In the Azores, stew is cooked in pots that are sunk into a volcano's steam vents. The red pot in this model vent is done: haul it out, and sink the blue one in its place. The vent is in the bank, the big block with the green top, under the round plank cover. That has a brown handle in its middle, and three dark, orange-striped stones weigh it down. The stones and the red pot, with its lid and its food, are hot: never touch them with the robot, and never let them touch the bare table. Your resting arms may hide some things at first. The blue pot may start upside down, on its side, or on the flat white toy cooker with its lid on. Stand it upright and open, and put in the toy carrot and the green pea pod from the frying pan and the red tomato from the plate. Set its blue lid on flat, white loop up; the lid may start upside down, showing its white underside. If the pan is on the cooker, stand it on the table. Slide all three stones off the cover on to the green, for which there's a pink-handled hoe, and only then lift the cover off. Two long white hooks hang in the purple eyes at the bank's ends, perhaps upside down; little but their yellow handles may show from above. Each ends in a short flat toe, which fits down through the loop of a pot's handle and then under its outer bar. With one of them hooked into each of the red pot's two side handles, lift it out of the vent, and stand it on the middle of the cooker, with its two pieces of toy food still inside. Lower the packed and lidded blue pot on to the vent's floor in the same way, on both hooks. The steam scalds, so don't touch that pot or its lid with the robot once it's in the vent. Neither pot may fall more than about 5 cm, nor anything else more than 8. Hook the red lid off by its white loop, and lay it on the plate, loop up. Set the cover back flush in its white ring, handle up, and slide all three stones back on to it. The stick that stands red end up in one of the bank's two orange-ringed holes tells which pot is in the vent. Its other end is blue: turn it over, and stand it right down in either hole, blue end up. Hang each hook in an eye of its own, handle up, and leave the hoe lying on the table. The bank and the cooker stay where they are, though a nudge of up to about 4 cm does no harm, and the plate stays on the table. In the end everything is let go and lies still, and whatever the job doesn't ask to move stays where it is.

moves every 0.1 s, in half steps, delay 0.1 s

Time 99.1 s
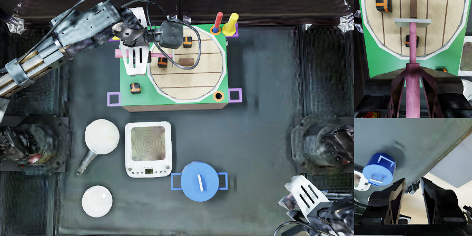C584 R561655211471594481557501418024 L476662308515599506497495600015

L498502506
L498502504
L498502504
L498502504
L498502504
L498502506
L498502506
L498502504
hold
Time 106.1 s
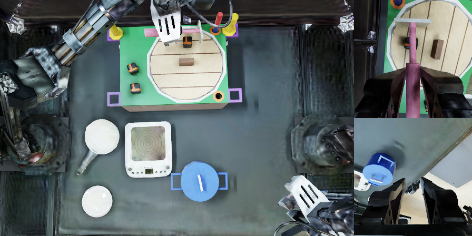C584 R561655211471594481557501418024 L495664323521598496485508599015

L496530494494500500490
L496528496
L496514498
L494498502
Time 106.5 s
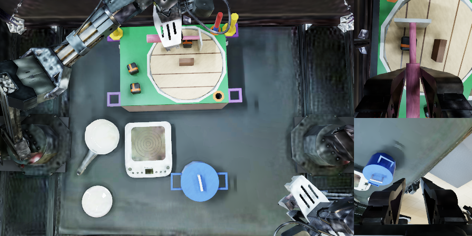C584 R561655211471594481557501418024 L496671322520598492485511598015

L480486499
L468482498
L450482496
L436484497
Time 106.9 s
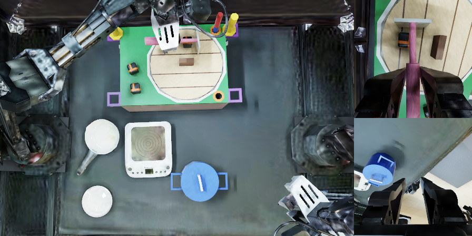C584 R561655211471594481557501418024 L493672321520598492486511598015

L426486499
L422488500
L422490498
L421492496
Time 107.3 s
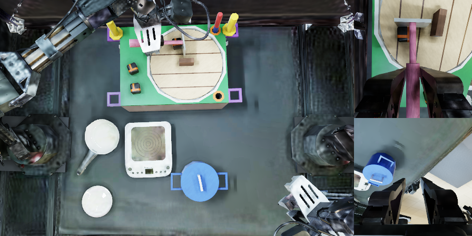C584 R561655211471594481557501418024 L482671319520598492487511599015

L421494496
L421494496
L421496496
L423498494
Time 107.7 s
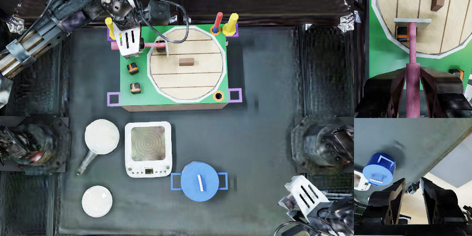C584 R561655211471594481557501418024 L470670317521598492487511599015

L423500494
L421500494
L429500493
L437502495
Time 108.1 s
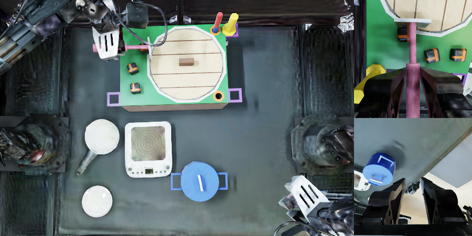C584 R561655211471594481557501418024 L459669315521597493487510599015

L460504499
L480504499
L498486502
L506468504
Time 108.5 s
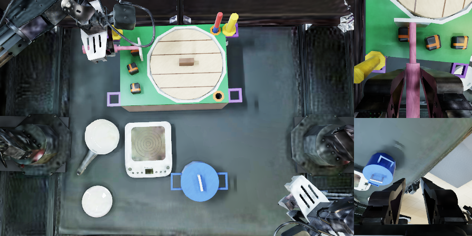C584 R561655211471594481557501418024 L452669315521597493486510599015

L472422498508522493490
L433390493519544485490
L414388500533556480490
L413404514538556477490
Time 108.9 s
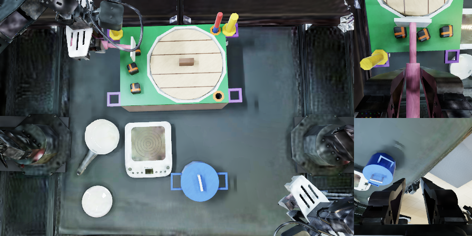C584 R561655211471594481557501418024 L447656313526597495507503600015

L423452518533562486490
L431490519528566494490
L452526532520570499490
L473544542514574499490
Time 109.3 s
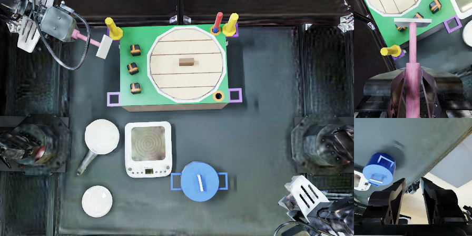C584 R561655211471594481557501418024 L434646317535594504547479585015

L481586519494558504490
L479618493475538510490
L478636468463526513490
L475642458457524513490
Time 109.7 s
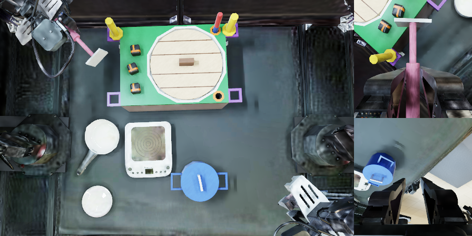C584 R561655211471594481557501418024 L431658319532594491575481563015

L472644452455522511490
L472642450451522510490
L474642452448522508490
L477642454448522504490
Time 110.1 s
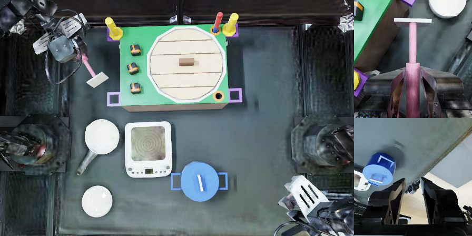C584 R561655211471594481557501418024 L428681312523590464585499552015

L482618467462514503490
L487594481478504504490
L491578489488498503490
L491576491492498503490
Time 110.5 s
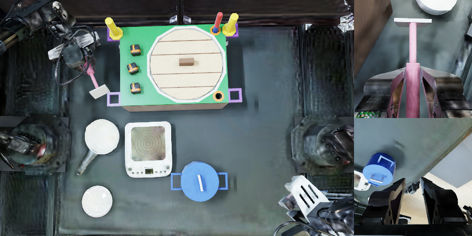C584 R561655211471594481557501418024 L426699308518583448590508543015

L491552491492498503490
L491528489492498503490
L491514487492498501490
L491512487492498501490
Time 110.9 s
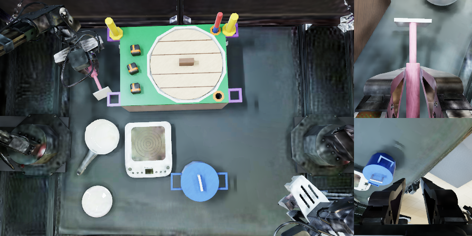C584 R561655211471594481557501418024 L426705308518583448590508543015

L491510487492496503490
L491510489492496503490
L491510489492498503490
L491510489492498503490
L491510489492498503490
L491508489492496503490
L491508489492496503490
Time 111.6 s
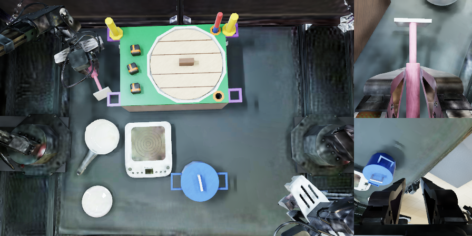C584 R561655211471594481557501418024 L426706308518583448590508543015

L491506491494496502490
L491506491
L491506491
L493506492
L491506493
L491506493
L493506492
L493506492
L493506492
L493506492
L493506492
L493504492
L496502494
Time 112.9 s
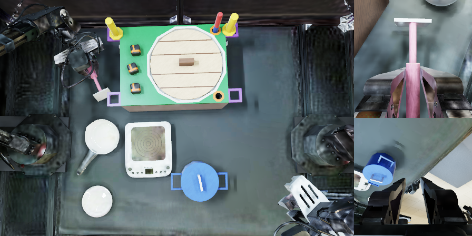C584 R561655211471594481557501418024 L425706307518582446589509544015

hold
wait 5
R475502548498506502510 L500512500
R453504596496514504510 L500524500
R434508635496526504506 L500534500
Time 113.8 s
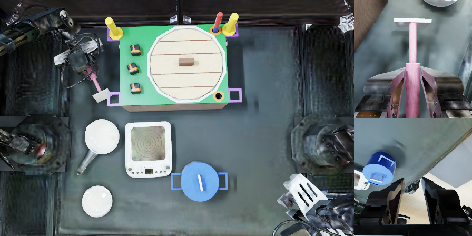C584 R559655215470594481557501418030 L425708307518582445589510544015

R434508641494528504500 L500536500
R436508635494526504500 L500524500
R436510635494524504500 L500512500
R433506633494524506500 L500504502
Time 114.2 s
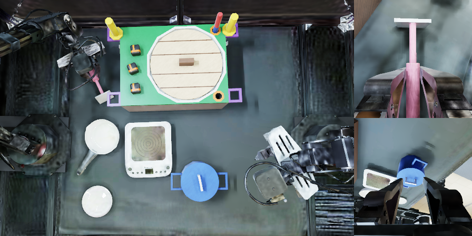C584 R549656236466593484546502411033 L425712306518581445589511545015

R431500633495524508500
R431500633495524508500 L500502502502502498522
R431500633497524508500 L500502502502502498522
R432500635497524508500 L500466502502502498518
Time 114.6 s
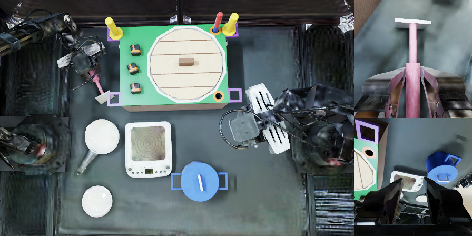C584 R538657260461591487533501406033 L425713306518581445589511545017

R432500635497522508500 L500430500
R430498637499522510500 L500402502
R430498637499522510500 L503390508
R431498633499522510500 L503424510
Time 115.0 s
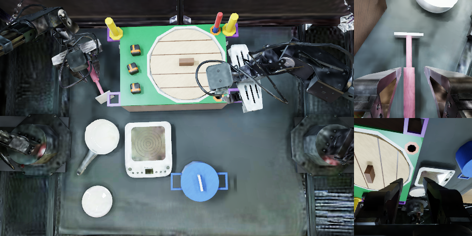C584 R526659284457590491520500402033 L425705305518580443589511544035

R433498633499522510500 L503460510
R441516603501516508500 L501484510
R449532574501512508500 L501490510
R460544533500506506500 L503490510
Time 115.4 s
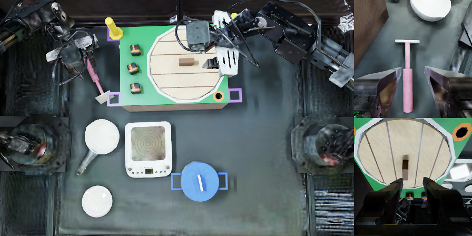C584 R513663308453588496507500400033 L424697305518580443589511544035

R469550512502502506500 L503490510
R480528499 L503490510
R489510493 L503490510
R495496490 L503490510
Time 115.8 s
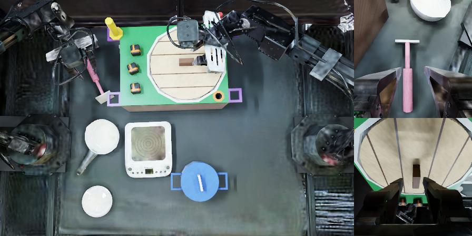C584 R508671312451587499504501400033 L424697305518580443589511544035

R499494492 L503492508
R499492492 L502494506
R499492492 L502498504
R499492492
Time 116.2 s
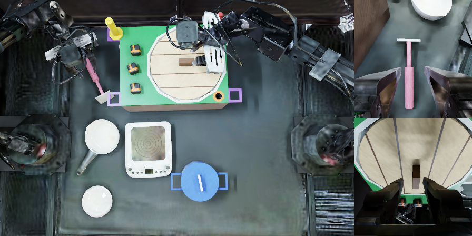C584 R508671312451587499504501400033 L425696306518581445589510544035

R499492492
R499492492
R499492492
R500490494
R498488494
R500490496
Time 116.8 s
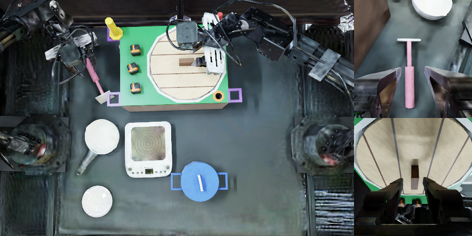C584 R508672311451587498505500400033 L425695306518582445589510544035

R500490498
R500490498
R500490498
R500490498
R500490498
R500488498
R500490498
R500488498
R500492498
R500490498
R500490498
R500490498
R490508499
R478524498
R472544496
R470556496
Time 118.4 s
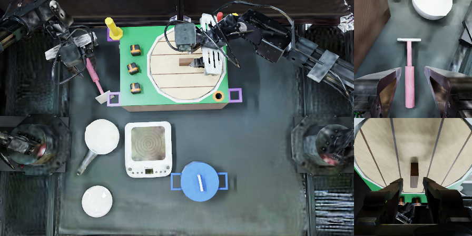C584 R506672310449586499505501400033 L425695306518582445589510544035

R480542497
R492526499
R498514502
R502510502
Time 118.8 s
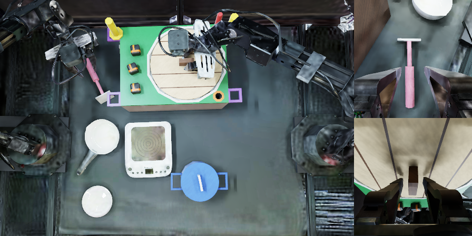C584 R503677310449586499505501400033 L425695306518582445589510544035

R500510502498502498468
R500510502498502498468
R500508502498500498480
R500510502498500498487
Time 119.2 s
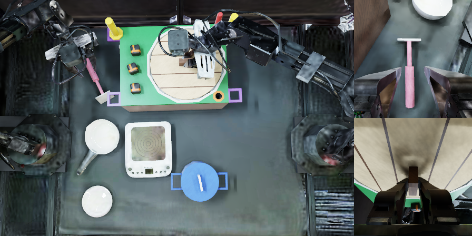C584 R503677310449586499505501400014 L425695306518582445589510544035

R502510502498500498487
R502510502498502498487
R502484504
R502460504
R500432504
R498408506
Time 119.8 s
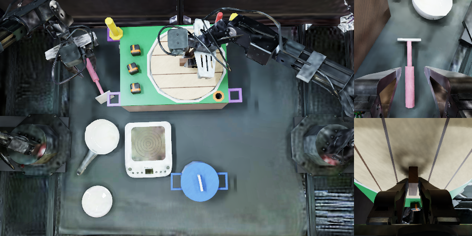C584 R503676309451587497505500400014 L425695306518582445589510544035

R499378508
R501360508
R508350499502494504490
R515350491502490504490
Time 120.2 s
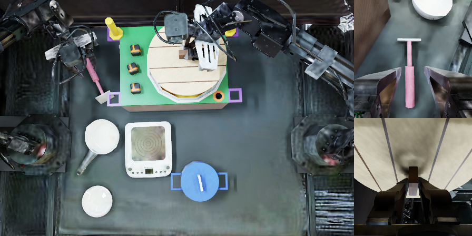C584 R503658309451587496506499400014 L425695306518582445589510544035

R540370467502472502490
R560390447502458504490
R581418428500442504490
R590436415500436504490
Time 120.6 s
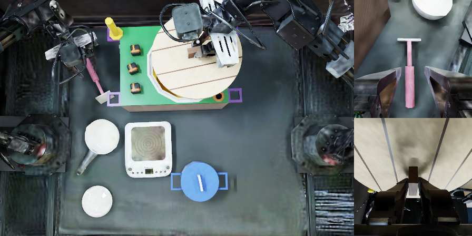C584 R509638301453587487527500404014 L425695306518582445589510544035

R596458409498432502490
R595474405496430500490
R597488405496430498490
R597496405496430498490
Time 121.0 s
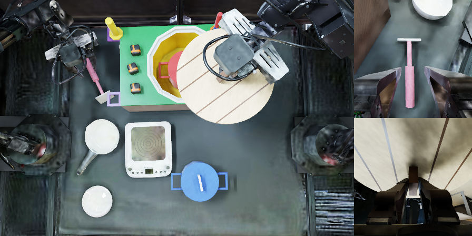C584 R523631287460587471561501421014 L425695307518582445589510544035

R597510403496430496490
R595520401496428496490
R593532401498428496490
R593540403498430496490
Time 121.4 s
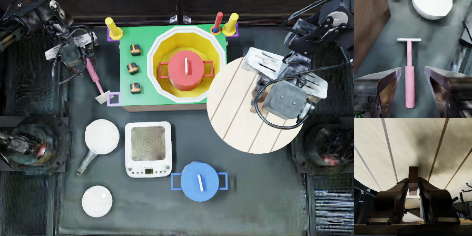C584 R542632268479587455592502460014 L425695307518582445589510544035

R580566418498440494490
R567590431498450494490
R543618459498470494490
R524632478498484494490
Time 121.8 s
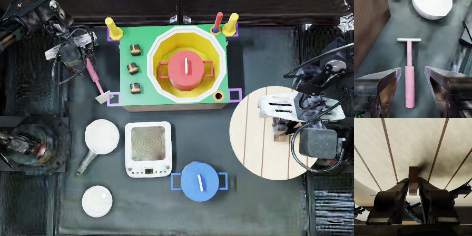C584 R556643254496587451600502495014 L425695307518582445589510544035

R512640493498496494490
R506642498498498494490
R504642500497500492490
R504640500497500492490
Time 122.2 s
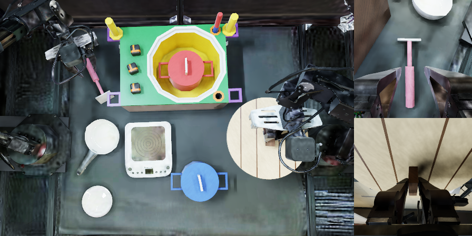C584 R558665252497587451600503500014 L425695307518582445589509544035

R506628498497500492490
R506616498495500492490
R508600495495500492490
R508588495496502494490
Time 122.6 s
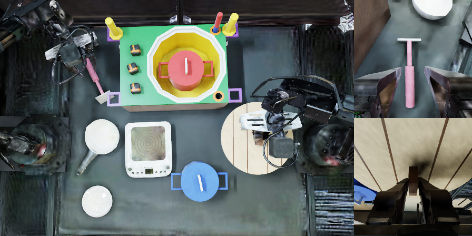C584 R557686252498587452600502500014 L425695307518582445589509544035

R508578495496502494490
R508576495496500494490
R510552495495500492490
R510528495495500492490
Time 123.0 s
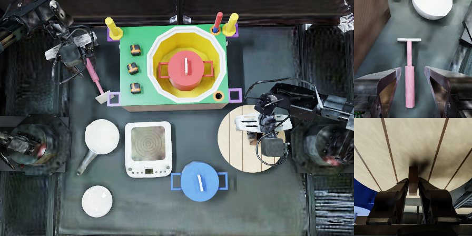C584 R557698253498587452600503500014 L425695307518582445589509544035

R510512493495500492490
R510510493496500494490
R510510493496500494490
R510510493496500494490
R510510493496500494490
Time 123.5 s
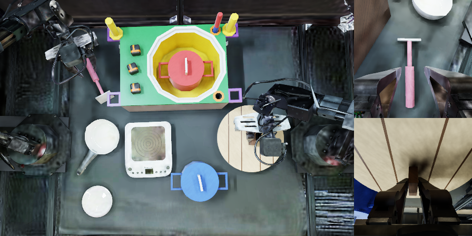C584 R557699253498587451600503500014 L425695307518582445589509544035

R510508495496500494490
R510508493495500492490
R512508495495500492490
R512508495495500492490
R510508495498500494490
R510510495498500494490
R510508495498500494490
R510508495496498494490
R512508495495500492490
